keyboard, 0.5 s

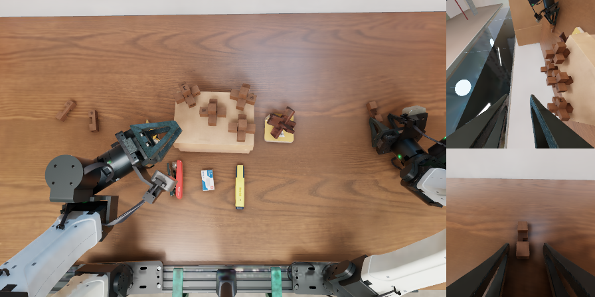R 433 684 255, -20 42 89, 98 2 21, 52. L -99 472 159, 85 -5 53, -1 99 11, 35. Camera 705, -1 97 25, 100 1 0

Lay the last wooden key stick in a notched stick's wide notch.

R> a5 f3
